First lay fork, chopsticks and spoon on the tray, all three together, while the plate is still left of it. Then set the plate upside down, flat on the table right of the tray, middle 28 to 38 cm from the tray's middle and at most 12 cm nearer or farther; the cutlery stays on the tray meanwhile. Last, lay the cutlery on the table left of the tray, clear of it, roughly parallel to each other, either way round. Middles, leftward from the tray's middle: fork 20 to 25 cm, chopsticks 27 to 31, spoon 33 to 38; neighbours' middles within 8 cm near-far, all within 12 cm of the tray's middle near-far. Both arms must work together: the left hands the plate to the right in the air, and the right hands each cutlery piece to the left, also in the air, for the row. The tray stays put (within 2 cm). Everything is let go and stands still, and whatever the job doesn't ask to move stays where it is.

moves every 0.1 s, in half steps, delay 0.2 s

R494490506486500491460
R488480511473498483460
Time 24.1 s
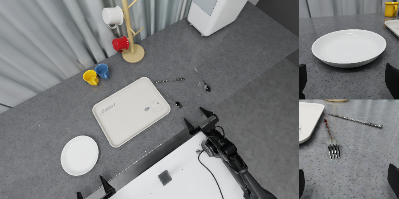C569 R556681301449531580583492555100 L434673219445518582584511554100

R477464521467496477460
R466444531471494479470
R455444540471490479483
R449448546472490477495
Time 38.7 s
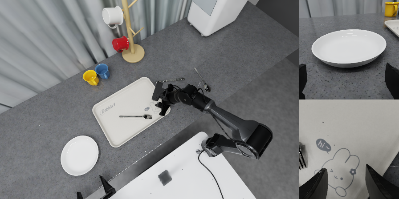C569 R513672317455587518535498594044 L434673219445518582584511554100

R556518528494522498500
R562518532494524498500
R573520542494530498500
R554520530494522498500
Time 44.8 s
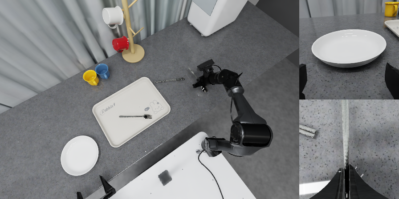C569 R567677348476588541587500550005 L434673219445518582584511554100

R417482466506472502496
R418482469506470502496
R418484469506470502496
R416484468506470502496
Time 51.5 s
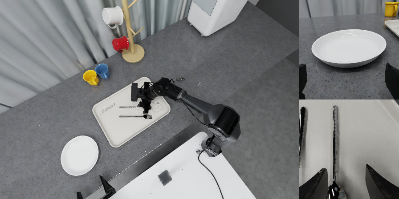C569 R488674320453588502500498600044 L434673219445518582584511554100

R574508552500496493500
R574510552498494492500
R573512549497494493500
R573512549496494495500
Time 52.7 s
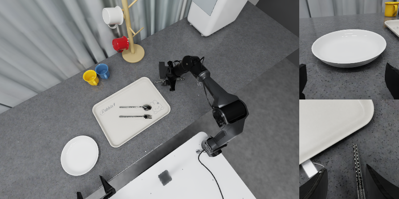C569 R521675351455589507496490599044 L434673219445518582584511554100

R539532517487490501500
R526524504487492501500
R511526493486492500500
R503530488483492501500
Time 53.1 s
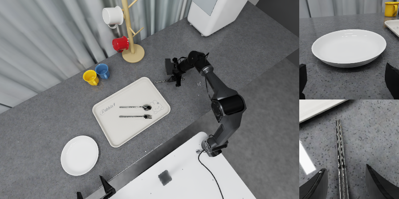C569 R528679357455589505493491599044 L434673219445518582584511554100

R501532484483492501500
R502530482483494501500
R502526482483494501500
R502524482483494501500
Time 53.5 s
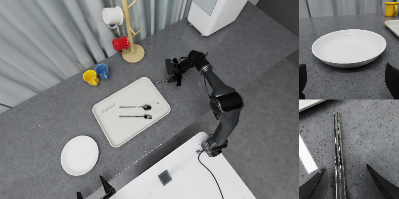C569 R528683358456590502490493599044 L434673219445518582584511554100

R502524482483494501500
R503522481483494501500
R503516481485496502500
R503510481486496500500
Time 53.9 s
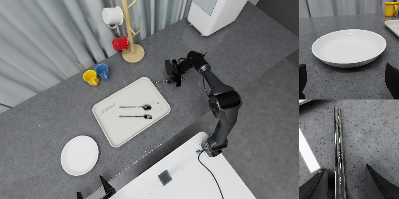C569 R528686358456590499489496599044 L434673219445518582584511554100

R503510481487496501500
R504510479487496501500
R504510479487496501500
R504510479486498500500
R503508481487498501500
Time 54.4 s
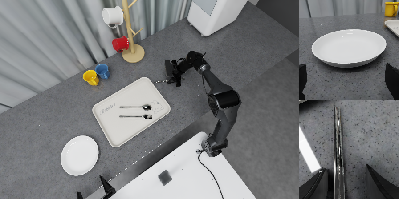C569 R528686358456590498489496599044 L434673219445518582584511554100

R501508487490498501500
R501506491
R500506496
R502506497
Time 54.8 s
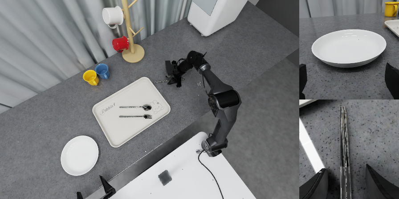C569 R529686356455589494488501599044 L434673219445518582584511554100

R501504498
R501504498
R501504498
R501504498
R501504498
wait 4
R501502498500500500460 L500500500500500500460
R501502498500500500460 L500500500500500500460
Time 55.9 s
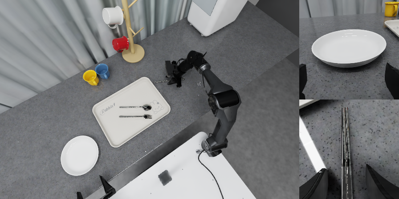C569 R529686356455589494488501599044 L434673219445518582584511554100

R500502500501500498470 L500500500500500500460
R500502500501500498490 L500500500500500500460
R500502500500502500490 L500500500500500500469
R500502500500500500490 L500500500500500500486
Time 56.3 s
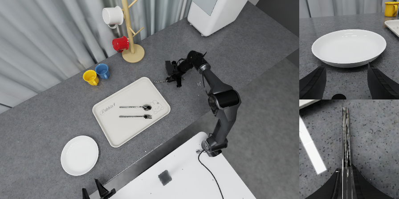C569 R528686356455589493488501599011 L434673219445518582584511554037

hold
hold
hold
hold
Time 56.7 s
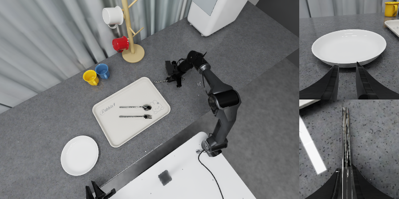C569 R528686356455589493488501599011 L434673219445518582584511554023

R500472500507504500490 L500498500501498487500
R502442501515508502490 L499494502503496473500
R501436503515510502490 L501492503503496473500
R485428502519510503490 L501478503507494467500
R468426499520510506490 L500464504511492464500
R453434492517508506490 L498460506512490458500
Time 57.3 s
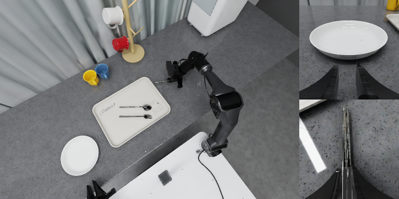C569 R530683354456590497490499600010 L434676219446527580583501556023

R442440487515508507490 L497462508512488455500
R440448486513506506490 L497464508510488454500
R440452486512506507490 L496464510510486454500
R440454486512506507490 L495466511512486455500
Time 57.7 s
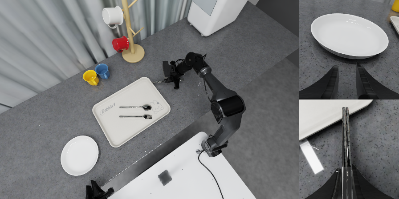C569 R522678349456590499492497600010 L433673219449538577577480561023

R439456488512508507490 L494468513512484455500
R438456486512508507490 L494470513511484457500
R436456488512508510490 L496470514509482456500
R436456488512506510490 L496470514509482456500
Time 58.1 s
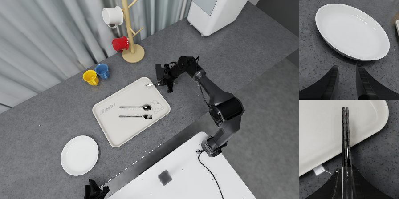C569 R513677344457590499493497600010 L432672220452548573563461567023

R436458488511506512490 L495472516509480456500
R436458488511506512490 L496474517509478456500
R435456490513508513490 L496476517508476458500
R433456490513508513490 L495478516507474459500
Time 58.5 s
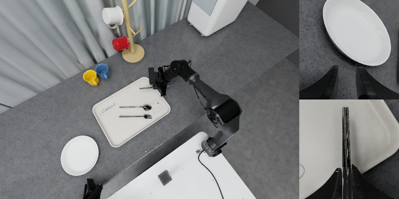C569 R505677338456590499493498600010 L431670222457558569543446572023

R432456492512508515490 L495480516506474461500
R432458492510508514490 L493480515505474463500
R431458494512508515490 L491482514505474463500
R428460494512508515490 L494482513504472464500
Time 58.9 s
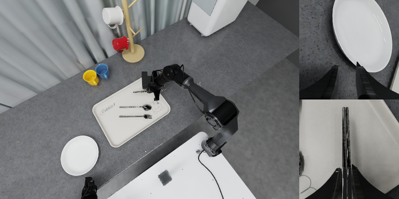C569 R496677332456590498495499600010 L430670224461566564518437576023

R427460496511508516490 L494484513504472464500
R427462496511508516490 L494486510502468463500
R427464496510508518490 L494488510501470465500
R430470498509510515490 L496490510501468465500
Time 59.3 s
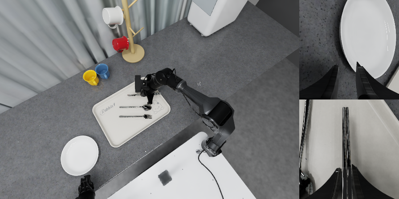C569 R488679327456590498497501600010 L428670225466573559494436576023

R432474502508512514490 L497490508499470468500
R449468510509510515490 L498488506500478478500
R462472519510508514490 L499488502498484485500
R472474525511506512490 L500488500498488489500
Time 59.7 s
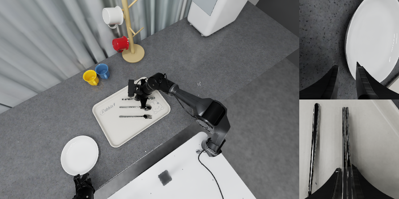C569 R480683323456590496500504600010 L427671227470579554469439573023

R475476524510504511490 L500488500498490489500
R475476524510504511490 L501488498498490492500
R478476524510504511490 L503488499498492492500
R479480522508504510490 L503488499498492492500
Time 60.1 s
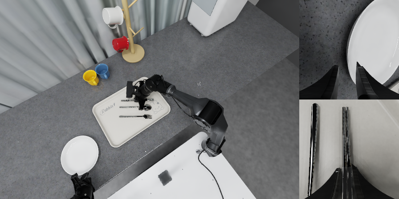C569 R480685323457590496501505600010 L427671227471581551462441571023

R480486520509504508490 L501488498497494493500
R481490519507504507490 L501486498499494494500
R483492520506502506490 L503486499499494494500
R484490518506502506490 L503486499498496496500
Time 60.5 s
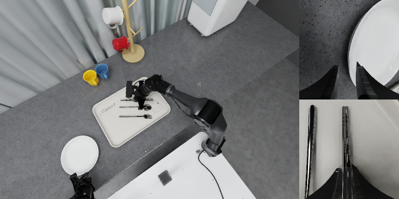C569 R479686323457590496501505600010 L427671227472582550458443570023

R485490516506502506490 L503486499
R488490516506504506490 L502486497
R488490516506504506490 L502486497
R488490516506504506490 L502488497
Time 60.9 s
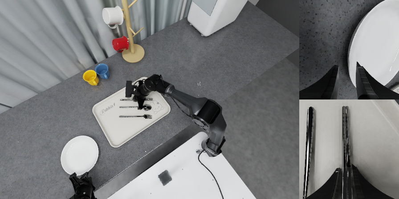C569 R478686324456590496501504600010 L427671228472582549455443569023

R488490516506504506490 L501492498
R489490514506502506490 L501496498
R490490512505502503490
R491492511505502503490
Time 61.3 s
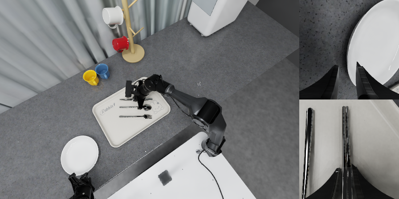C569 R478686324456590497501504600010 L427670227472583549455444570023

R494492506
R498492503
R499494502
R499494502
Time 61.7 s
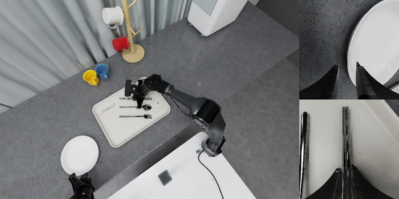C569 R477686325455589498503503600010 L427670227472583548455444570023

R499494502
R500494500
R500494500
R500494500
R500496500
R500496500
R500496500
R500496500
R498496499
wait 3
R500496500500500500524 L496512507
R500496500500500500524 L493524512
R500474500500500500517 L489530517
R501456498 L488532519
R502452497 L490526515
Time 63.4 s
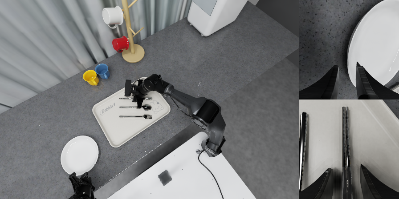C569 R477685326455589499502502600033 L426672228472583548455444570023

R504456493 L490526515
R504460493 L490526515
R504466493 L490524515
R506470494 L491520514
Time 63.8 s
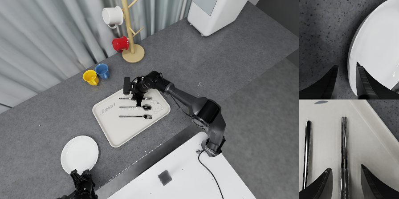C569 R476679326455589500501501600033 L425676230472583548455444570023

R506472494 L493518512
R504474493 L494518510
R503474495 L495518511
R503474495 L495516511
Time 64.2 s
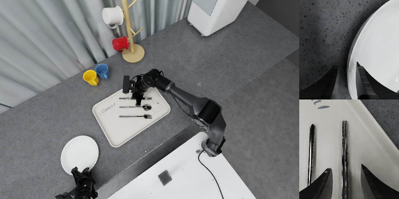C569 R476675326455589499501501600033 L424679232472583548455444570023

R505480496 L496512507
R506486494 L498506503
R504490493 L499504502
R503492495 L499504502
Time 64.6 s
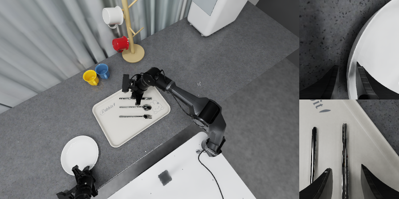C569 R476673326455589499501501600033 L423681233473584548455445570023

R503492495 L499504502
R503490495 L499504502
R502492497
R501494498
